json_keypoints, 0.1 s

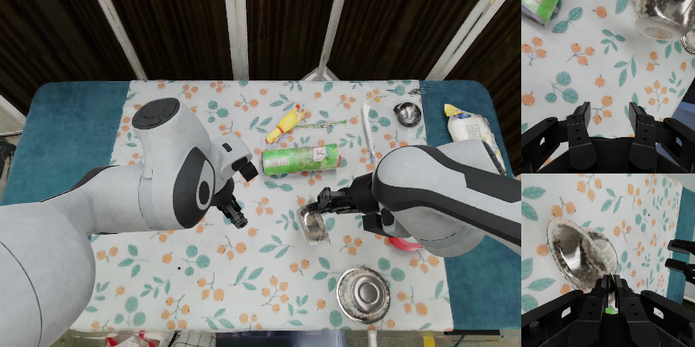R 423 -121 166, -3 66 -75, -4 75 66, 7. L 404 55 159, -12 -27 -96, -77 -58 26, 45. Camera 199 -12 850, 40 2 -92, 6 -100 0
{"right": {"points": [426.1, -200.8, 256.0, 423.6, -131.3, 157.3, 422.5, -111.3, 175.0]}, "left": {"points": [418.8, 87.7, 274.1, 378.9, 36.5, 168.1, 429.1, 74.5, 150.9]}}

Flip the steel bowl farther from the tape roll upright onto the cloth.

{"right": {"points": [427.2, -198.8, 259.4, 427.7, -128.6, 161.6, 419.3, -114.8, 173.4]}, "left": {"points": [423.7, 106.5, 293.1, 386.6, 44.3, 192.0, 429.9, 87.7, 170.4]}}
